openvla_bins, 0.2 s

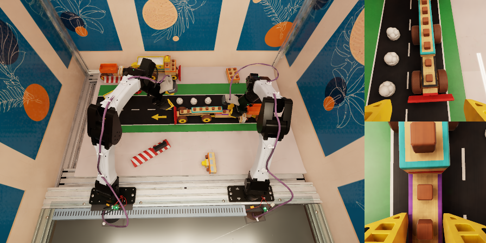R 254 -53 1061, -49 45 75, -1 -86 51, 31. L -50 -106 956, 73 33 60, -1 88 -48, 64. Camera 943, 0 -50 -87

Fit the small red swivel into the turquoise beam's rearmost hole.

134 128 129 127 128 129 0 128 128 128 128 128 128 179
